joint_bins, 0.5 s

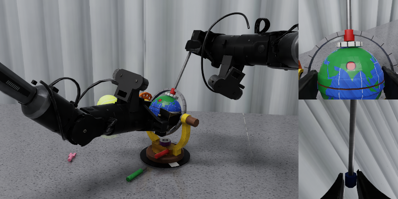R joints 12 99 -83 -83 -36 -71, 488 -80 245, 71 69 -10, -58 67 47, 13. L joints -36 105 -57 6 -36 -2, 428 -18 113, 78 -61 -15, -62 -78 -5, 73. Camera -311 -83 391, 94 12 -32, 13 -99 0

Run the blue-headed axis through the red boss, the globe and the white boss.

130 127 135 137 130 115 28 128 128 128 128 128 128 183
